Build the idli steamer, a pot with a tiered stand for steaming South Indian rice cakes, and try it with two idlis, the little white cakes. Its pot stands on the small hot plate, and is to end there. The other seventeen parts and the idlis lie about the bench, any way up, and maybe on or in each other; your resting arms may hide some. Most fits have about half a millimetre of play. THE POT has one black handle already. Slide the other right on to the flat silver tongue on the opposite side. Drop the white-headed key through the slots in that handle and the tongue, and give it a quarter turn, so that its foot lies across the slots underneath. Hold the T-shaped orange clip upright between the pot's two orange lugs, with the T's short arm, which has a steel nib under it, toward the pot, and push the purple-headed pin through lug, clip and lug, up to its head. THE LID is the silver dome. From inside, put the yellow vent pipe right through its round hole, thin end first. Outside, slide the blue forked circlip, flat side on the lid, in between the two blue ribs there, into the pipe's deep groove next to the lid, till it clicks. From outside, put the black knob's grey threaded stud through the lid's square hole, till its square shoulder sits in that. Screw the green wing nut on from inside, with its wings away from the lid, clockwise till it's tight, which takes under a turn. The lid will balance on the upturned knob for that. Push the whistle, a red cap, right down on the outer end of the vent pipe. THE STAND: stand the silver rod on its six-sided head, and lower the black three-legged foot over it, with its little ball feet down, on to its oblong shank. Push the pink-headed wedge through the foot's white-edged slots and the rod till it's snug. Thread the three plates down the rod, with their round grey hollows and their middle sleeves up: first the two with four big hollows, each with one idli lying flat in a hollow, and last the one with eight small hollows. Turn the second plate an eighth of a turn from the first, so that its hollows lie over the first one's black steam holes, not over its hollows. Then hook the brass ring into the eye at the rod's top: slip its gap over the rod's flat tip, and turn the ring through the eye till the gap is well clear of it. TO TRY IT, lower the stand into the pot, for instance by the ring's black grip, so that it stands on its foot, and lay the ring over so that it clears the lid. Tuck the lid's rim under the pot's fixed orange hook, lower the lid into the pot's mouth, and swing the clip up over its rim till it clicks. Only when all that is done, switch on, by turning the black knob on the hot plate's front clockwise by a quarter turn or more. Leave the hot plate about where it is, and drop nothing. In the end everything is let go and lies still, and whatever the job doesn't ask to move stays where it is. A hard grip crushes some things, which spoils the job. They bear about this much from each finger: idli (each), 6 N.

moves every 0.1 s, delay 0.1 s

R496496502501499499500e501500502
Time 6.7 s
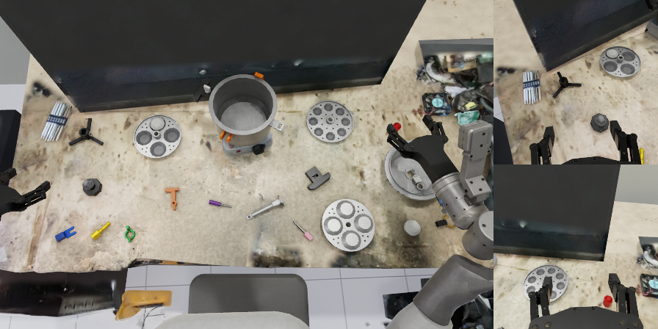C570 R582665335476526594597498525073e570695216 L389671307528558576593502464073e393674194

R486486506504495495500e505499507
R471471512509490489500e511497514
R456459514513486484500e516495521
R441451513516482479500e520492527
R429447507518478474500e524489532
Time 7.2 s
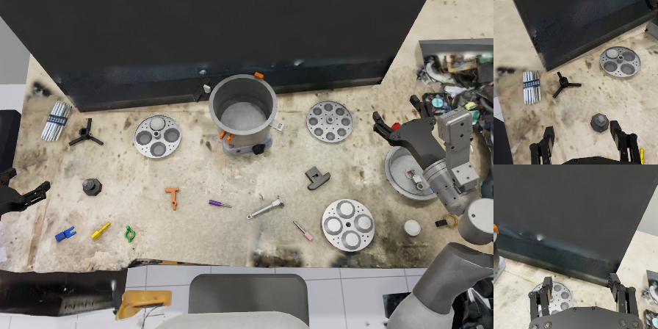C570 R566651340463517591587472540073e575692223 L389671307528558576593502464073e393674194

R420449500520476470500e527485535
R416456491522475467500e529480536
R415468481522474463500e530476536
R421484474522474460500e531471535
R431500471521475459500e531468532
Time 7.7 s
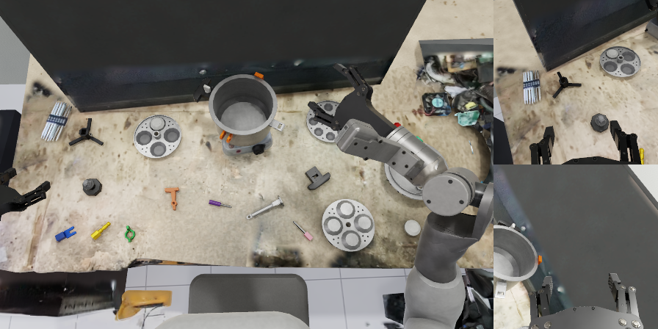C570 R524633334435518574529416547073e589682239 L389671307528558576593502464073e393674194

R445516470519477458500e530465528
R461528472518479457500e528463524
R478536476516481458500e527463519
R493539481514484460500e525463514
R506539487512487463500e522465510
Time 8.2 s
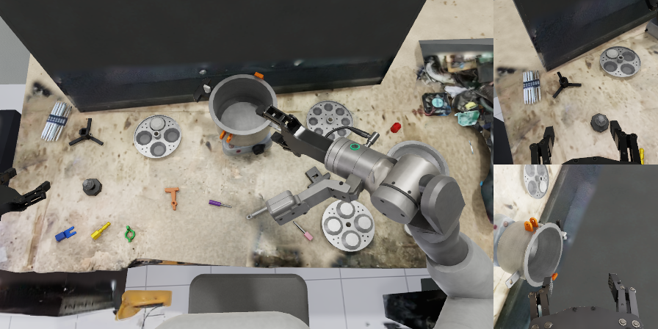C570 R508648322436550559449416516073e603665250 L389671307528558576593502464073e393674194

R515536491510489467500e519469506
R520531495508491471500e516473503
R520524497506494476500e513477502
R517516498504496483500e509483500
R511509499502497490500e506491499
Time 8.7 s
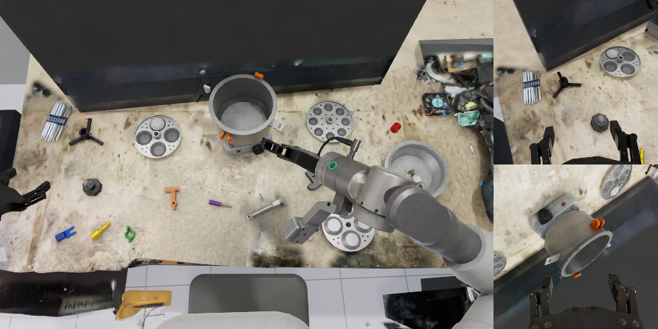C570 R516663319456569558415448497073e610653252 L389671307528558576593502464073e393674194

R505503500501499496500e502496499
hold
hold
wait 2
R499501500501499499500e500499500
R496504502502496497500e500496502
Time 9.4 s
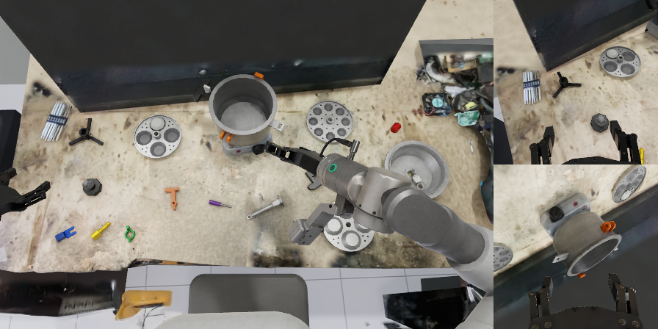C570 R518664320458570558413451496073e611650253 L389671307528558576593502464073e393674194

R491509504502492495500e500491506
R491515508502489492500e501486508
R493521510502487490500e501481510
R497527509502485487500e501478510
R503533507500484485500e501475510
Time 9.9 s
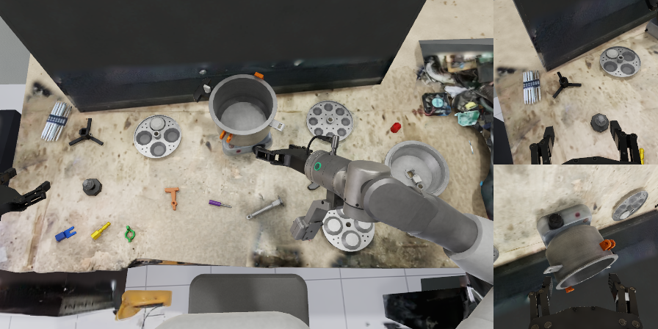C570 R513673322456574552410466473073e611643256 L389671307528558576593502464073e393674194

R511537505498484484500e501473509
R521540505496485483500e501472507
R531540502494487482500e501472506
R539538501493489482500e501473504
R545534500492491483500e501475502
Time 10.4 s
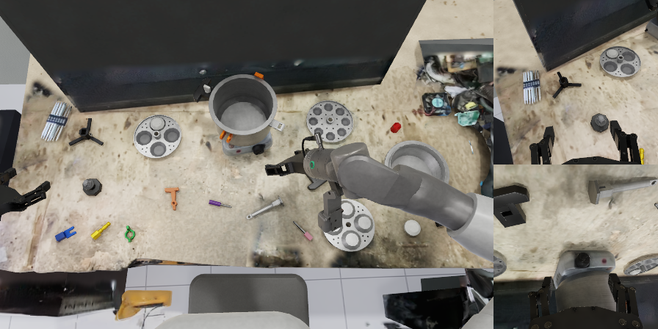C570 R523693321469589534414489449073e612631259 L389671307528558576593502464073e393674194

R546528498492494485500e502478500
R543520498493497488500e502482499
R535514498494498491500e501486499
R522508500497500494500e500492499
R510502501e500497500
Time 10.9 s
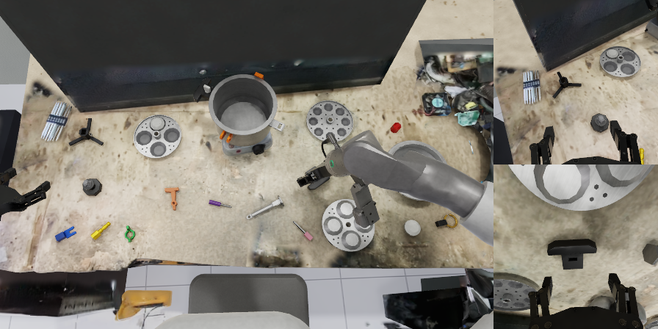C570 R541703319485596522417500444073e612623260 L389671307528558576593502464073e393674194

R503500501
hold
hold
hold
R501501501499500500469
R500502501499500500469
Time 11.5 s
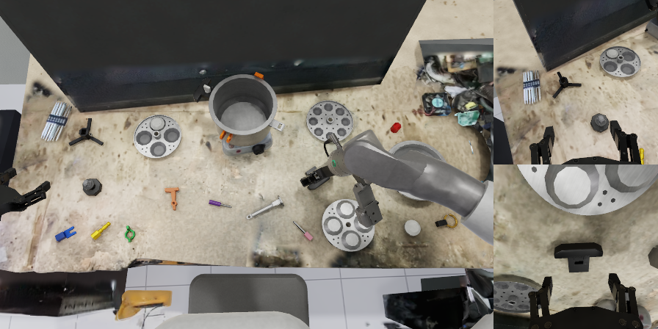C570 R542703320486597521417500444062e612622260 L389671307528558576593502464073e393674194

R499504501500500500480
R498506501
R498508500e497493504
R498509500e496491504
R500509503
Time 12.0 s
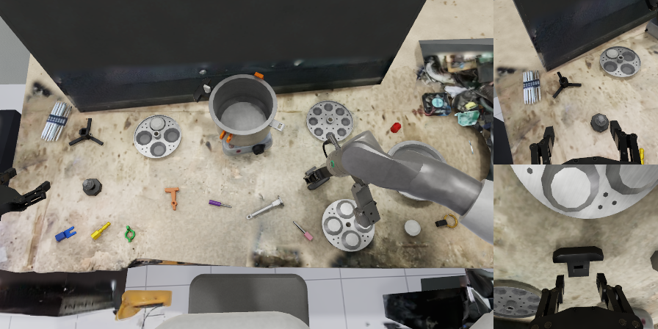C570 R542706320485597521417500444042e612622261 L389671307528558576593502464073e393674194

R499509503
R499507501
R499507500
R499507501
R498508501e496494505
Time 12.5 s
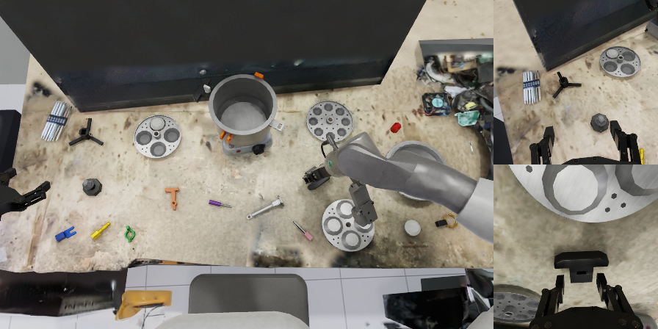C570 R541709321486597521417500444042e611621262 L389671307528558576593502464073e393674194

R498507501e495493505
R500504502
R500504502
R499503501
R499502500
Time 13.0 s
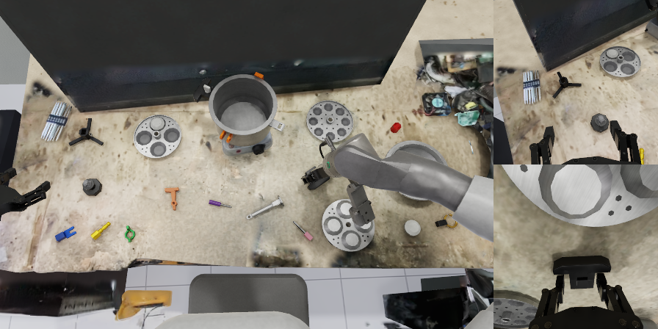C570 R541711321486597521417500444042e609620263 L389671307528558576593502464073e393674194

hold
hold
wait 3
R500501500500500500460
R500500500500500500460
R500500500500500500470
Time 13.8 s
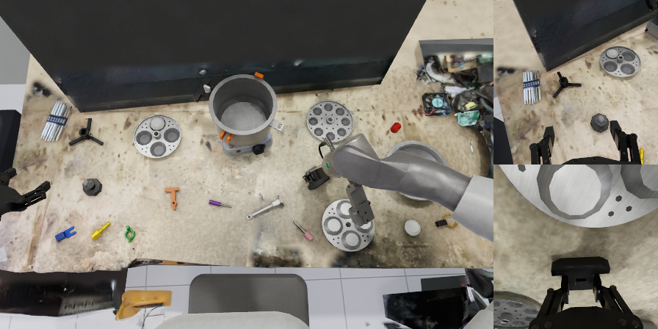C570 R541712322486597521417500444030e609620263 L389671307528558576593502464073e393674194

R500500500500500500471
R500500500500500500471
R500496500
R500491500
R500481500
R499473500
R498476501
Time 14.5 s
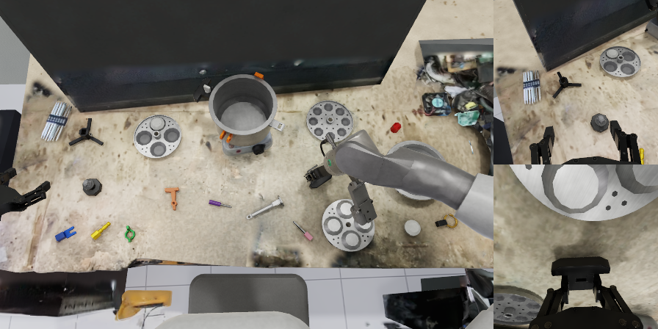C570 R541706321486597520417500445030e609618263 L389671307528558576593502464073e393674194

R498483501e500485498
R499492499e499488499
R499496499
R498499498
R497499498
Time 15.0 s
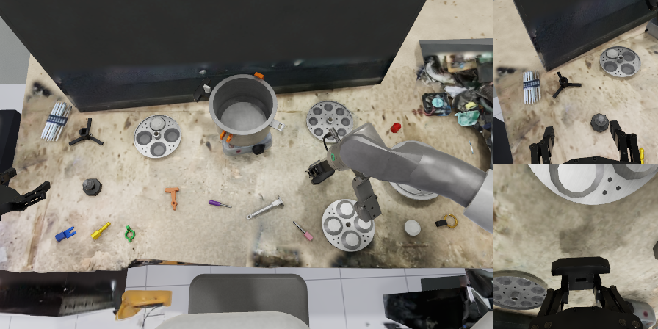C570 R542702322486597521417500445030e610614262 L389671307528558576593502464073e393674194

R498499498
R498499498
R498499498
hold
hold
hold
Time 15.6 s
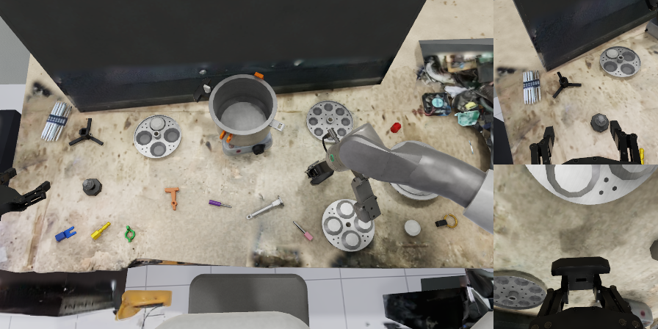C570 R541702321486597521417500444030e609614263 L389671307528558576593502464073e393674194

hold
R498497502500498499490
R495494505500496499490
R489486513500490499490
R486480520499486499490
R482475524499485499490e476480517
R481475524499484499490e472475517
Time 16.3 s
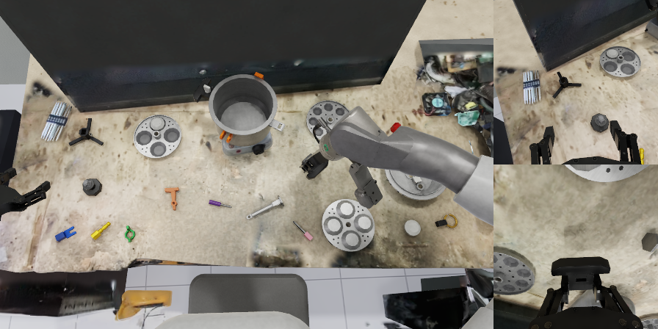C570 R534695326483597515430499428030e603610267 L389671307528558576593502464073e393674194

R484474525500483498490
R483475524499484498490
R484480520499488499490
R486484519500492499490e468472508
R493492512500496499490e476475503
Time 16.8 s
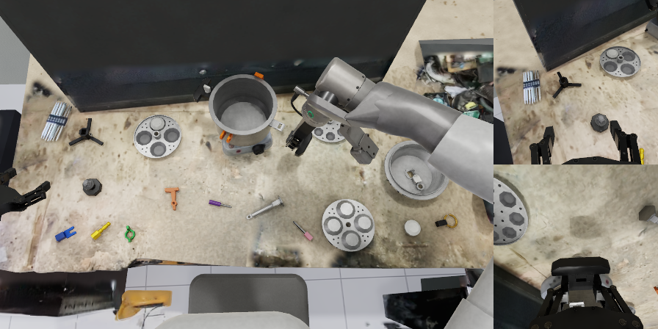C570 R524685335481598508452497412030e590601274 L389671307528558576593502464073e393674194

R499495509
R502498505
R500499503
R501499503
R501499503
R501499503
R501499503
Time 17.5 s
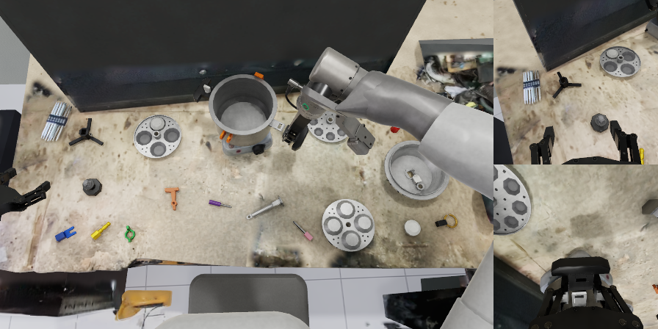C570 R524684337482598508453499412030e585596275 L389671307528558576593502464073e393674194

hold
hold
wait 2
R499499500502501501490
R499498500504501503490
R498499496502500503490
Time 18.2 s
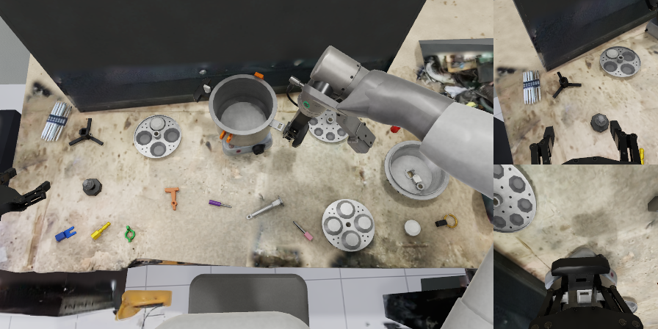C570 R524683338481597512452501413030e586596274 L389671307528558576593502464073e393674194

R499501496e500495498
R498501497e497495499
hold
R499501498
R499501498
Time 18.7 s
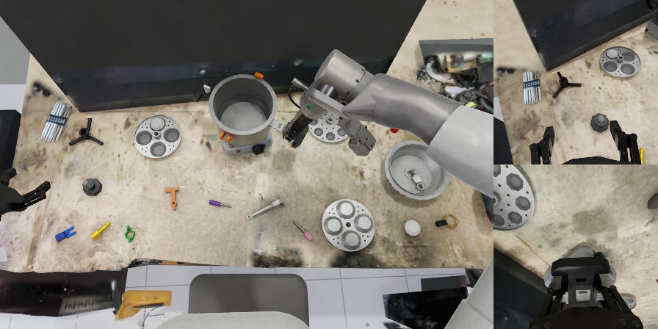C570 R524683338480597512452501413030e587595273 L389671307528558576593502464073e393674194

R499501498
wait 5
R498500500
R497500501500499500490
R496500502e491491500
R497500503e490490500
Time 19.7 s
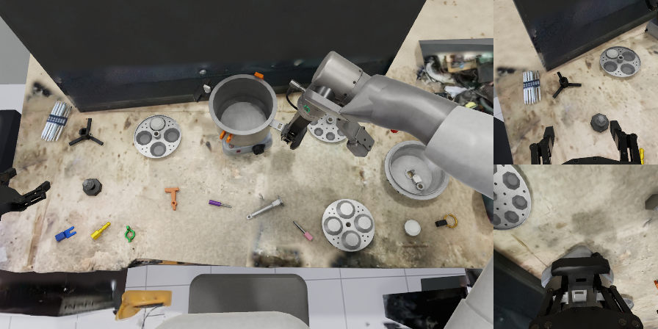C570 R522684337479597511453500412030e586595273 L389671307528558576593502464073e393674194

R499497505
R499497505
R499497504
R499497504
R499497504
R499497504
R499497503
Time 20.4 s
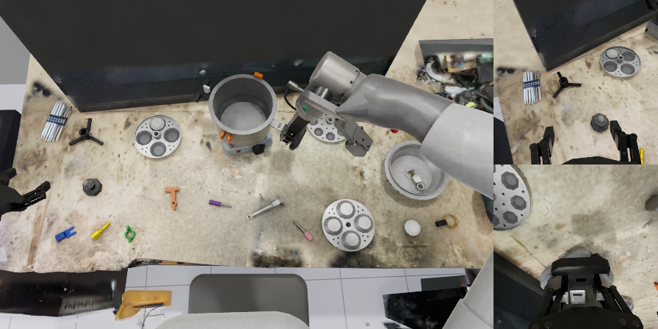C570 R523684337480597511453501412030e584593274 L389671307528558576593502464073e393674194

R498498502
R498498502
R499499501
hold
hold
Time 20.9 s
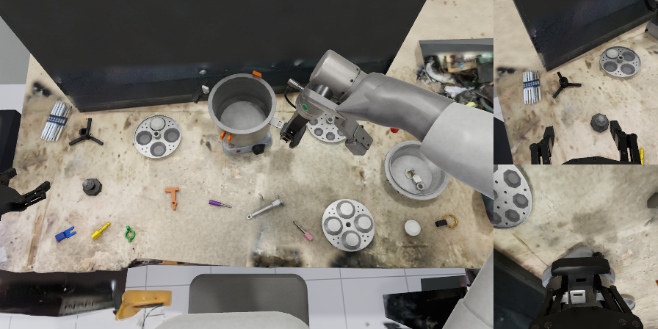C570 R522683338480597512452501412030e584593273 L389671307528558576593502464073e393674194

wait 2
R500499499
R502499499
R503500498
R504501497
R504501497
R503502497
R503503497
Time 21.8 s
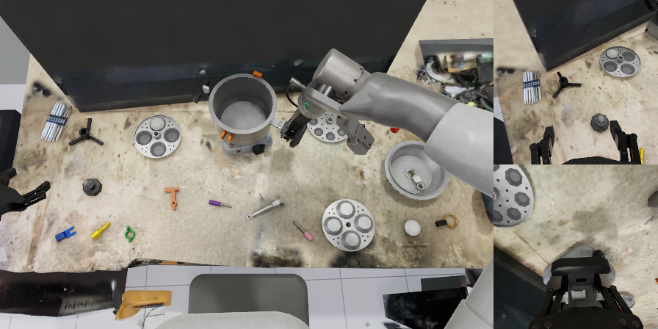C570 R523682338479597513453501412030e585592273 L389671307528558576593502464073e393674194

R503503496
R503503496
R503502498
R503501499
R502501499
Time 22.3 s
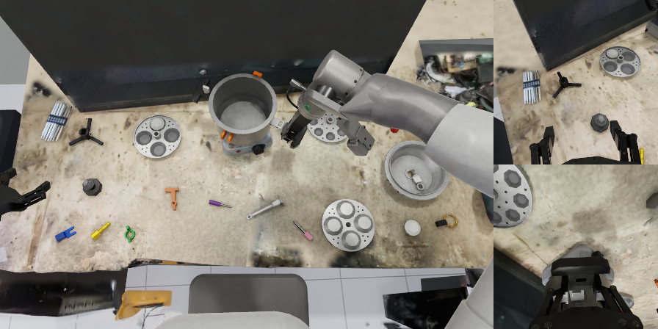C570 R523683338479597512453501412030e585592273 L389671307528558576593502464073e393674194

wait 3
R500500501500500501490
R499500501
R497500502501501501490
R496500503
R495500501
